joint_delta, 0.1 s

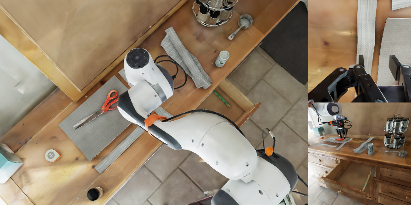R joints 12 34 7 -88 -4 121 -6, 666 227 70, -1 3 -100, -45 89 3, 41. Camera 356 275 1160, 23 -8 -97, -31 -95 0

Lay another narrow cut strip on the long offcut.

R504502492503485505515501
